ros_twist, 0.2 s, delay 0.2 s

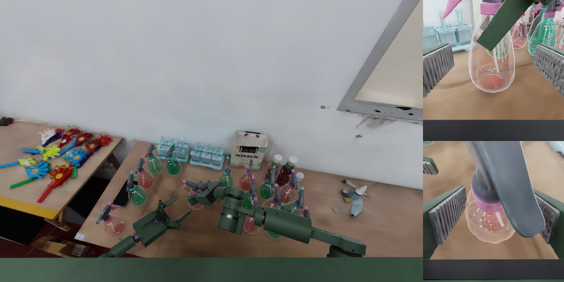R 526 77 134, 43 44 -79, 72 -70 0, 62. L 470 124 132, 67 -72 -19, -73 -68 0, 82. Base. Camera 111 0 926, 69 0 -73, 0 -100 0

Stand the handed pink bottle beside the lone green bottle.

right_twist: {linear: {x: 0.000, y: 0.000, z: 0.000}, angular: {x: 0.00, y: 0.00, z: 0.00}}
right_gripper: {position: 0.055}
left_twist: {linear: {x: 0.097, y: -0.094, z: -0.043}, angular: {x: 0.01, y: 0.03, z: -0.03}}
left_gripper: {position: 0.085}
cmd_vel: {linear: {x: 0.000, y: 0.000}, angular: {z: 0.00}}
